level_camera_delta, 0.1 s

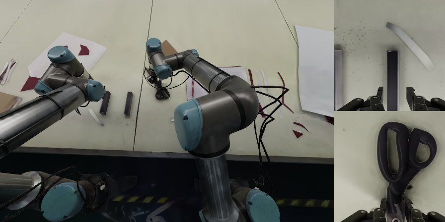R -64 767 546, 0 100 1, -88 0 -47, 33. L -395 682 393, 0 100 0, -100 0 4, 42. Camera 782, 0 92 40, 100 0 0

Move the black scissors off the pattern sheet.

R501501499499500500512
